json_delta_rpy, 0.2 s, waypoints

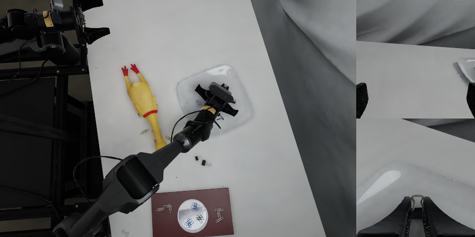R 535 52 39, 64 64 -43, 69 -72 -6, 12. L 182 309 196, 98 5 -18, 6 -100 5, 100. Camera 319 -160 757, 4 19 -98, 98 -21 0

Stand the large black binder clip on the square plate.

{"right": {"position": {"x": 4.7, "y": -4.7, "z": 2.3}, "rotation": {"roll": -1.5, "pitch": -0.5, "yaw": -0.4}, "grip": 0.00}, "left": {"position": {"x": 0.0, "y": 0.0, "z": 0.1}}}
